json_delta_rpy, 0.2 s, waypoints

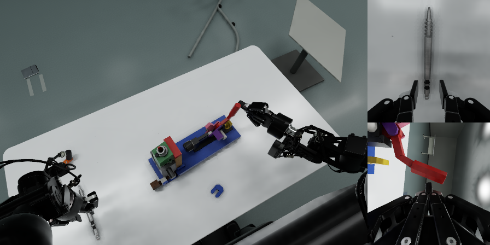R 421 -193 145, 91 41 -9, 5 10 99, 0. L 344 396 61, -9 0 -100, 7 -100 0, 37. Camera 136 167 847, 40 -20 -89, -45 -89 0

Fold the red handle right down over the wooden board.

{"right": {"position": {"x": -0.9, "y": 15.1, "z": 7.2}, "rotation": {"roll": -2.8, "pitch": -1.6, "yaw": 0.1}}, "left": {"position": {"x": -0.1, "y": 0.2, "z": 0.0}, "rotation": {"roll": 0.1, "pitch": 0.0, "yaw": 0.0}, "grip": 0.41}}
